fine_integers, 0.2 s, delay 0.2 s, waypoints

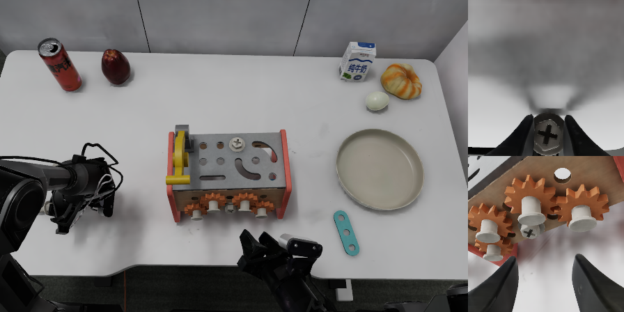R 159 -62 116, 77 42 -48, 6 -80 -60, 39. L 232 377 22, -5 64 -77, -100 -7 0, 20. Camera -2 -5 851, 41 -1 -91, 3 -100 3
15880,-6169,11616,-22682,2909,-10978,3927,23205,37689,2156,-18944,17573,6827,1977

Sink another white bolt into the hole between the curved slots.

15917,-6172,11716,-22706,2980,-11146,3838,22325,33661,7156,-18355,18107,4177,0
